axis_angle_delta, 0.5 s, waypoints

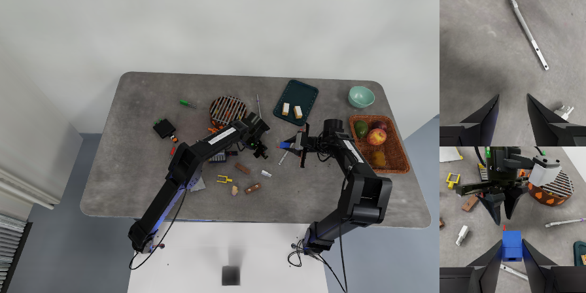R 361 -232 130, 33 68 -66, 94 -20 26, 24. L 380 -145 46, 7 -54 -84, -86 -46 23, 33. Camera -126 47 979, 49 -1 -87, 1 -100 2

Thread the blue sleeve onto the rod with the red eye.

right position: -1.3 -6.6 1.8; rotation: -0.10 0.41 -0.91 24.2; gripper: 0.0
left position: 1.8 -6.5 0.3; rotation: -0.11 -0.78 0.62 22.7; gripper: 3.4
